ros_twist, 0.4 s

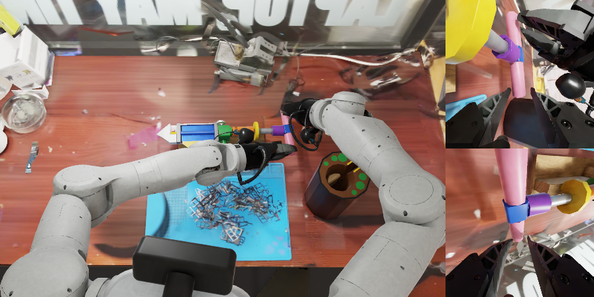R 615 -144 92, 44 45 -78, -19 89 41, 34. L 496 -162 76, 43 -82 -38, 3 -40 91, 43. Camera 0 -62 1121, 41 7 -91, 17 -98 0

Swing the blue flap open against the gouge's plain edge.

right_twist: {linear: {x: -0.014, y: -0.015, z: 0.042}, angular: {x: 0.00, y: 0.00, z: 0.00}}
right_gripper: {position: 0.034}
left_twist: {linear: {x: 0.000, y: 0.000, z: 0.000}, angular: {x: 0.00, y: 0.00, z: 0.00}}
left_gripper: {position: 0.044}
